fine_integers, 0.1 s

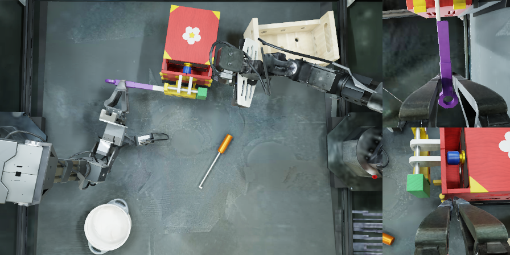R 181 -70 125, 9 70 -71, 99 -14 -1, 0. L 161 158 92, 95 -31 1, 1 1 -100, 13. Camera 3 4 952, 7 -2 -100, 0 -100 2
18064,-7037,12463,-18962,-16459,-7784,0,16070,15755,9210,-10316,14351,-14365,1337

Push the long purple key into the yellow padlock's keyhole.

18066,-7047,12467,-18956,-16475,-7802,0,15970,14958,9138,-10343,14405,-14384,0
